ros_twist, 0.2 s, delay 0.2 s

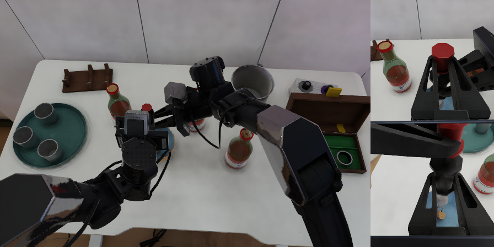R 375 86 199, -17 93 -33, 98 19 1, 21. L 366 94 249, 98 0 -17, 0 -100 -1, 16. Camera 52 -4 790, 48 2 -88, 4 -100 0

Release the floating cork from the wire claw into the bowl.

right_twist: {linear: {x: -0.003, y: 0.001, z: 0.003}, angular: {x: 0.00, y: 0.00, z: 0.00}}
right_gripper: {position: 0.000}
left_twist: {linear: {x: 0.000, y: -0.001, z: 0.004}, angular: {x: -0.01, y: -0.03, z: -0.02}}
left_gripper: {position: 0.046}
